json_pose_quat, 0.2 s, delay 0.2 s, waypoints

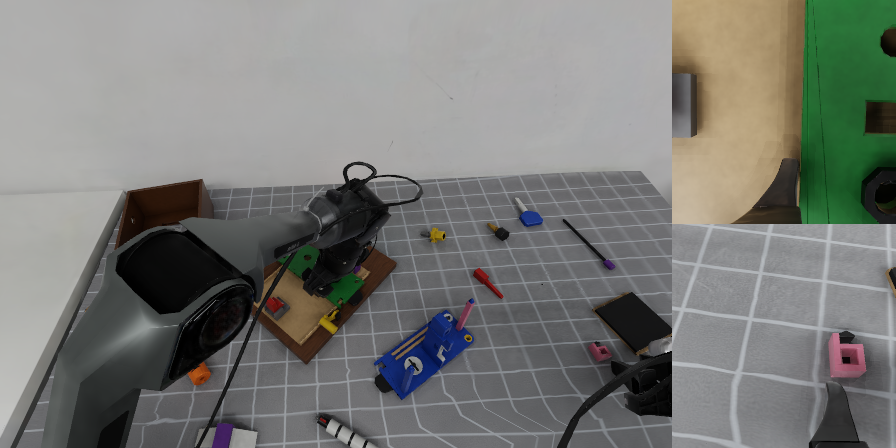R 208 -372 46, 69 12 -71, 18 -98 0, 38. L 380 64 35, 17 19 -97, 75 -66 0, 67. Camera 11 38 597, 66 2 -75, 0 -100 -3
{"right": {"position": [0.208, -0.372, 0.046], "rotation": [0.032, -0.922, -0.086, -0.377], "gripper": 0.038}, "left": {"position": [0.380, 0.064, 0.035], "rotation": [0.051, -0.905, -0.406, -0.117], "gripper": 0.067}}

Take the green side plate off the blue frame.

{"right": {"rotation": [0.037, -0.920, -0.088, -0.380]}, "left": {"position": [0.380, 0.065, 0.033], "rotation": [0.054, -0.906, -0.405, -0.116], "gripper": 0.032}}
